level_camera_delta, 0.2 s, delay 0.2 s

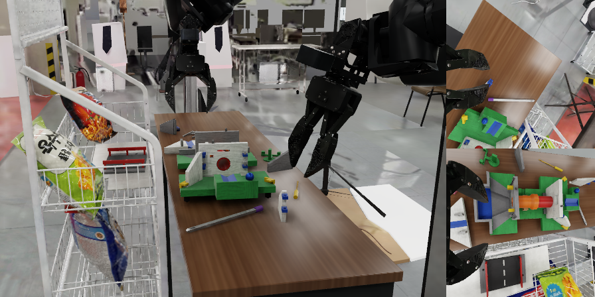R -89 290 1292, 1 92 -38, -100 -2 -6, 84. L 146 289 851, -37 93 -6, -64 -20 74, 29. Camera 438, 0 29 96, 100 0 0

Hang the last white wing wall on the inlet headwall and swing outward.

R496540540503492500499 L497506516502483496499
